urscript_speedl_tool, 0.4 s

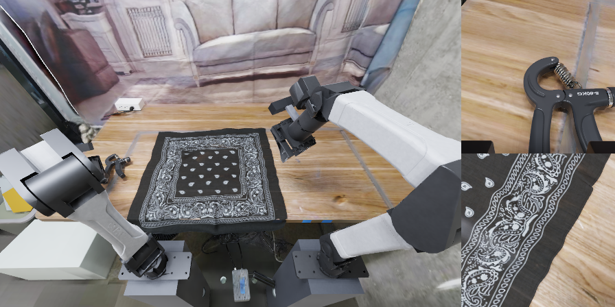R 184 443 408, -21 91 37, 86 0 51, 51. L -504 588 440, -20 60 78, 96 -2 26, 16. Camera 618, -1 72 69, 100 2 0

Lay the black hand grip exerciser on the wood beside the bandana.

speedl(in_tool([0.003, 0.001, 0.000, 0.00, 0.02, 0.00]), a=5) # right
rq_move(78) # right
speedl(in_tool([0.000, 0.000, 0.002, 0.00, 0.00, 0.00]), a=5) # left
rq_move(255) # left
